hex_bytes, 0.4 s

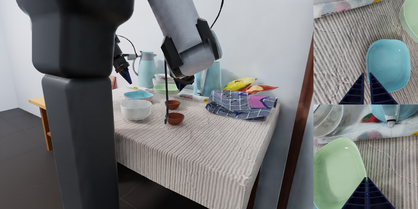R 116 213 921, 5 77 64, 81 34 -47, 3. L -147 205 1062, 52 85 -5, 48 -34 -81, 12. Camera 294, 0 30 95, 100 0 0

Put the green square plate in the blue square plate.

8187EF7F780780D80AFFF8457F5770800800800E22
